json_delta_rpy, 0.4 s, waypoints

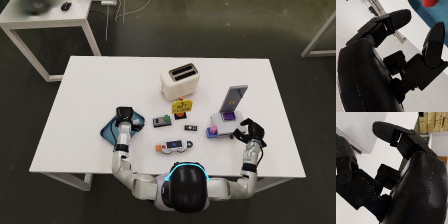R 329 -332 93, 43 33 -84, 88 -34 32, 37, tips 4 61 132, 2 108 128, -40 45 61. L 403 288 66, 26 25 -93, -96 17 -22, 35, tips -4 -65 131, -4 -105 134, -41 -42 56. Camera -120 48 1046, 50 1 -87, 1 -100 0

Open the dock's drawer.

{"right": {"position": {"x": -30.3, "y": -17.9, "z": -10.3}, "rotation": {"roll": 1.8, "pitch": -10.1, "yaw": -18.2}, "grip": 0.47, "thumb": {"thumb_x": 0.1, "thumb_y": 0.4, "thumb_z": -0.1}, "index": {"index_x": 0.1, "index_y": -0.4, "index_z": -0.1}}, "left": {"position": {"x": 0.7, "y": 2.1, "z": 4.7}, "rotation": {"roll": -0.5, "pitch": -0.8, "yaw": 0.2}, "grip": 0.43, "thumb": {"thumb_x": 0.2, "thumb_y": -0.9, "thumb_z": -0.1}, "index": {"index_x": 0.2, "index_y": 0.9, "index_z": -0.2}}}
